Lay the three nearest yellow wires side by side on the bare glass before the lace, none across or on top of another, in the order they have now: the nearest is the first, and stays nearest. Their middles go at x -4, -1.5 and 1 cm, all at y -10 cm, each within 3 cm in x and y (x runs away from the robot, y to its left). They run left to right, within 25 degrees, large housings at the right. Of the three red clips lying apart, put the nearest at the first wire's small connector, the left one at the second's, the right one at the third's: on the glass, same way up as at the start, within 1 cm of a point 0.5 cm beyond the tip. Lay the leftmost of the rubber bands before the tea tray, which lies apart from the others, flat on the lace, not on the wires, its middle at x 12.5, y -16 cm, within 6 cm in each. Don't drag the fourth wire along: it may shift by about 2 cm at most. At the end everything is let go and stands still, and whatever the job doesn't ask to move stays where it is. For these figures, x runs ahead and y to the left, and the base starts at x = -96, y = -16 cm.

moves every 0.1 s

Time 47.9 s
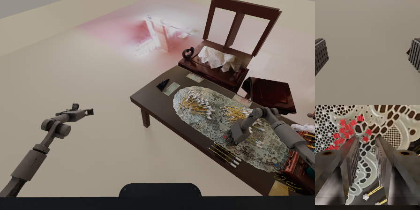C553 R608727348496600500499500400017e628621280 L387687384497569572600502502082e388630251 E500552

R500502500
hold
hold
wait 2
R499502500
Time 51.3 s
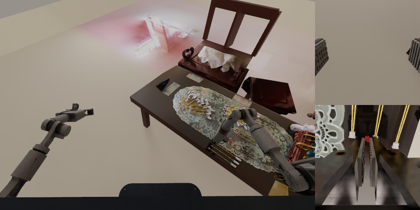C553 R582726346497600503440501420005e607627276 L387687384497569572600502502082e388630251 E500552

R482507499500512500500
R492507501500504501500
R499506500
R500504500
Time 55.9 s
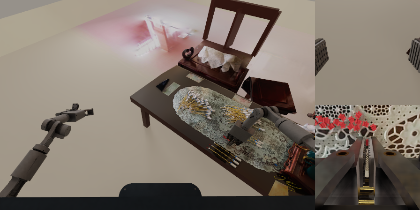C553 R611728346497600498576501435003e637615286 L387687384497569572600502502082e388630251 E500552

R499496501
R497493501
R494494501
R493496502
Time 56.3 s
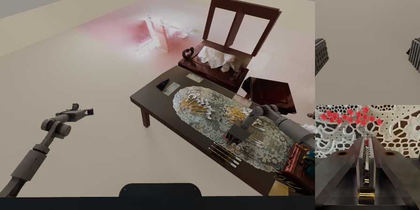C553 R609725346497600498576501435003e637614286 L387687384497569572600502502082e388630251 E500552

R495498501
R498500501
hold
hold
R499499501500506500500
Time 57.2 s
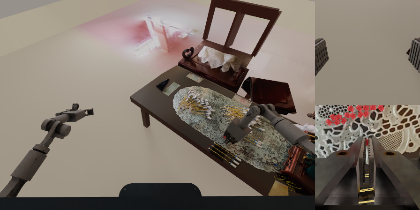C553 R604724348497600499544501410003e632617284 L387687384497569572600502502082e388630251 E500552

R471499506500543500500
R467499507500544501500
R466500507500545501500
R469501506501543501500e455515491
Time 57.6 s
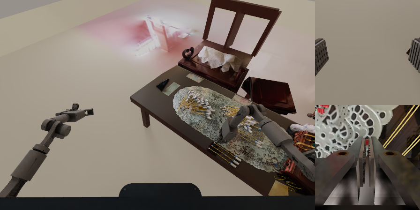C553 R592724350497600501477501403003e618623282 L387687384497569572600502502082e388630251 E500552

R471501506501540501500e455513491
R478504503500533501500
R485507502500525501500
R493508501500515501500
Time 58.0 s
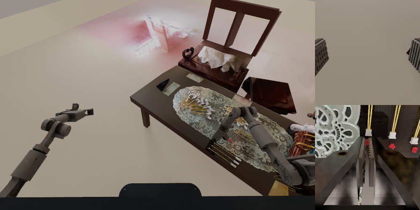C553 R585726351497600504437501423003e605626279 L387687384497569572600502502082e388630251 E500552

R497508500500506500500
R499505500
R499503500
R500502500500500500510
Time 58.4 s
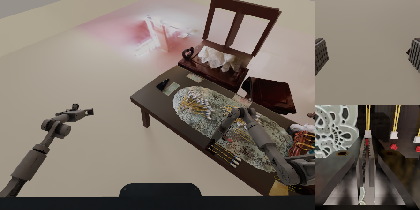C553 R585728351497600503433501426003e604626279 L387687384497569572600502502082e388630251 E500552

R500501500500500500510e507499504
R500501501500499500509e507499504
R500501502500499500505
hold
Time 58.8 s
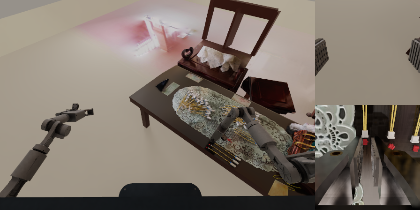C553 R584728351496600503433500426009e605626280 L387687384497569572600502502082e388630251 E500552

hold
hold
hold
hold
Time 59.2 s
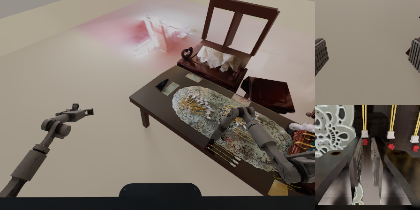C553 R583728351496600503433500426009e605626281 L387687384497569572600502502082e388630251 E500552

hold
hold
hold
hold
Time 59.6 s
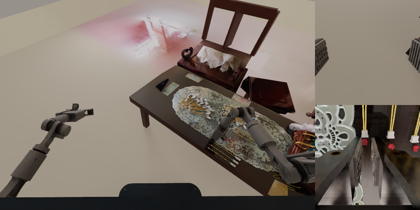C553 R584728351496600503433500426010e605626280 L387687384497569572600502502082e388630251 E500552

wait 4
R500497502
R501494502
R502486501500498500500
R503479498500497500500 B500500505
R510480495501495500515 B500500506
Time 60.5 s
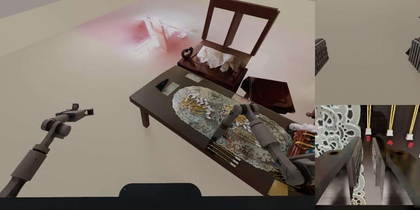C553 R585721351496600504436500423013e608626278 L386687384497569572600502502082e388630250 E500552

R516484490500494500515
R525492483500493500511
R531498479501492500500
R542501471500491499500
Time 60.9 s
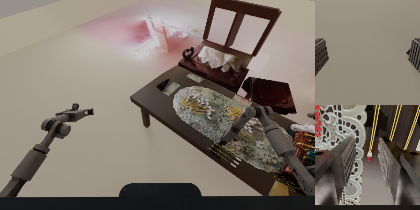C553 R596718343495600504445501416025e619627270 L387687384497569572600502502082e388630251 E500552

R549501467500490499500
R556501463500489500500
R560502459499489500500
R562501458499490499500e537487459
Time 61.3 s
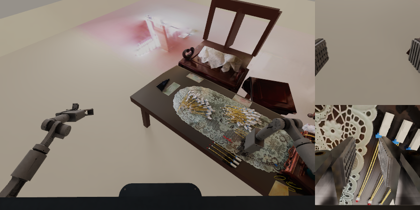C553 R619718328495600503461500408025e637623255 L387687384497569572600502502082e388630251 E500552

R564501457500489499500e535484458
R562501458500489500500
R558501458499490500500
R554501462500490499500
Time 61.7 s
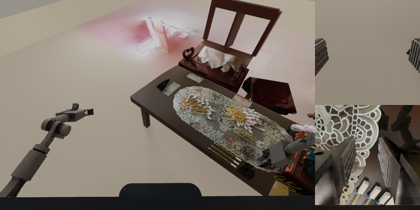C553 R643718312494600503477501403025e651615240 L387687384497569572600502502082e388630251 E500552

R550501465500490499500
R541501472499492500500
R532501477499493500500
R524503483500493500500e505494491
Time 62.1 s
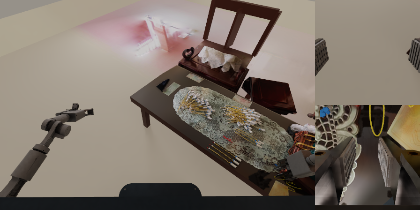C553 R660719301494600502490501400025e658608233 L387687384497569572600502502082e388630251 E500552

R517505488500494500500e501498494
R509509493
R504511497500498500500
R500511500
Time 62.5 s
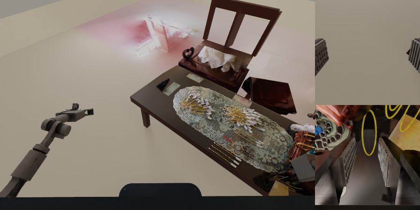C553 R664722298494600501495501400025e658608232 L387687384497569572600502502082e388630251 E500552

R499511501
R499507500
R500504500
hold
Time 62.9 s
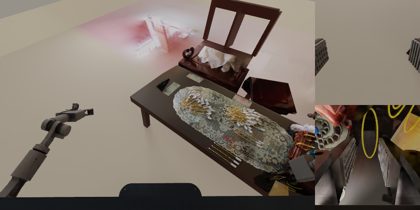C553 R664725298494600502495501400025e657609233 L387687384497569572600502502082e388630251 E500552

hold
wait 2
R499502499
R499504498
R499506498
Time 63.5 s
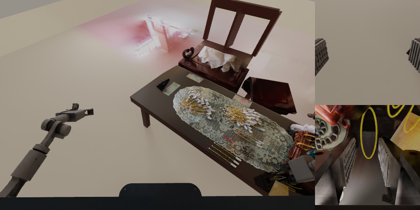C553 R664726298494600502495501400025e657609233 L387687384497569572600502502082e388630251 E500552

R500507498
R500507499
R500506500
R499503501
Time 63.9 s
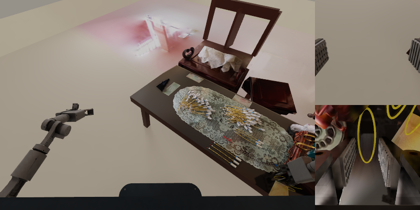C553 R664728298494600501495501400025e656610234 L387687384497569572600502502082e388630251 E500552

R500501501
R500501500499501500489
R500501500499501500489
R500501500500500500492
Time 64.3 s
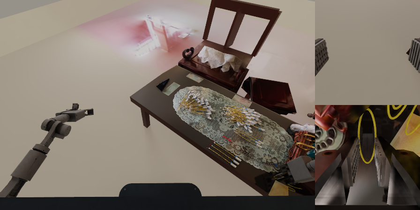C553 R664728298494600501494501400016e656610234 L387687384497569572600502502082e388630251 E500552

hold
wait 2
R500498500
R500496500
R499493500
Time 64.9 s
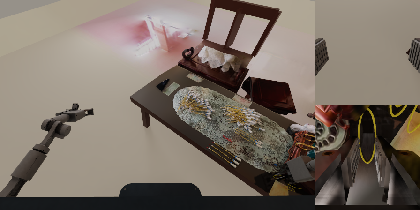C553 R663727298494600501494501400017e656610234 L387687384497569572600502502082e388630251 E500552

R499490502
R498491505
R497493507
R497497505
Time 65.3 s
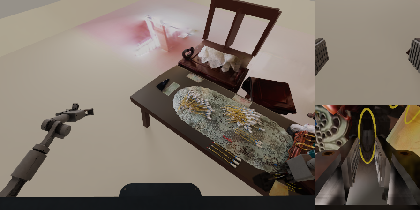C553 R662724299493600501494500400017e657609233 L387687384497569572600502502082e388630251 E500552

hold
hold
hold
R498500503
R497499505
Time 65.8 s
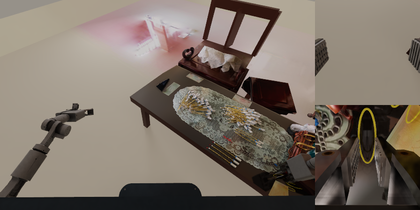C553 R661724299494600501494500400017e657610235 L387687384497569572600502502082e388630251 E500552

R489498517
R481498527
R472498543
R465498553
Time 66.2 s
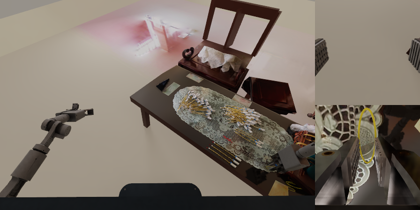C553 R653723313494600500494500400017e654613245 L387687384497569572600502502082e388630251 E500552

R459498561
R458499562
R463501555
R467503549e471509544
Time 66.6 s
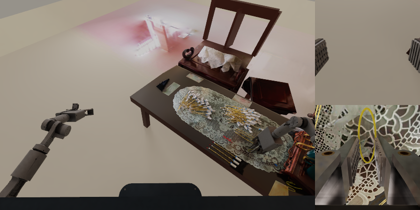C553 R638723336494600501494500400017e645617265 L387687384497569572600502502082e388630251 E500552

R476506536e475507533
R481509524
R490509512
R496508504
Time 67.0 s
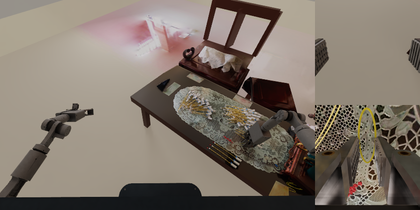C553 R631726345494600501494501400017e638619275 L387687384497569572600502502082e388630251 E500552

R499506501
R500504500
R500502500500500500510
R499501500500500500510
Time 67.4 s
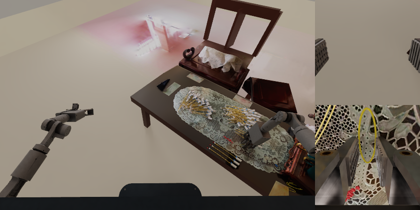C553 R632728344494600501494501400021e637619275 L387687384497569572600502502082e388630251 E500552

R500501500500500500508
hold
hold
hold
R499499500
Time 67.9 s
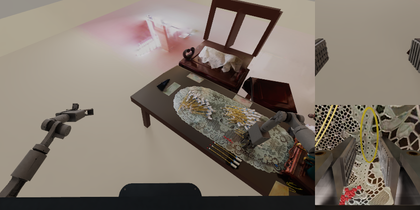C553 R632728344494600501494501400025e637619275 L387687384497569572600502502082e388630251 E500552

R500498500
R502491499
R503484497
R509478489500500499523
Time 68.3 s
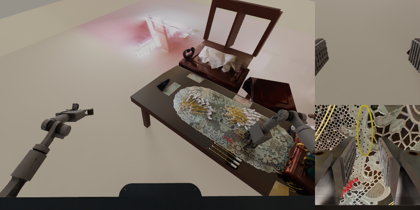C553 R631723343494600501494500400028e640619272 L387687384497569572600502502082e388630251 E500552

R515473483500500499523
R523472474500499500517
R528472467
R529477465
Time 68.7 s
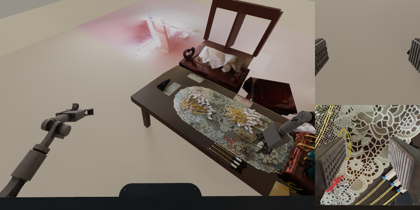C553 R641711331493600501495500400047e650615260 L387687384497569572600502502082e388630251 E500552

R526482468
R518489479
R510495488e503499487
R504499495e498502494
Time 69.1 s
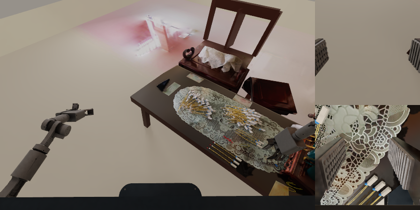C553 R648706324494600500494500400047e655613251 L387687384497569572600502502082e388630251 E500552

hold
hold
hold
hold
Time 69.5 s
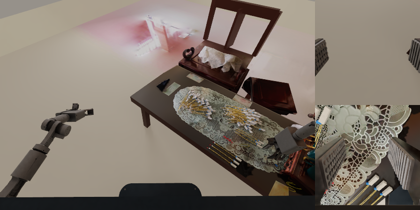C553 R648706324494600501494500400047e655613251 L387687384497569572600502502082e388630251 E500552

hold
hold
hold
hold
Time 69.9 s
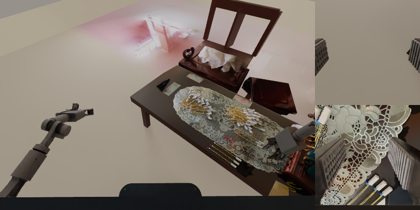C553 R648706324494600501494500400047e655613251 L387687384497569572600502502082e388630251 E500552

hold
hold
hold
hold
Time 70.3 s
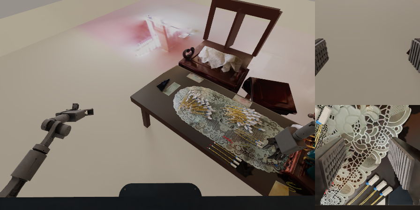C553 R648706324494600501494500400047e655613251 L387687384497569572600502502082e388630251 E500552

done
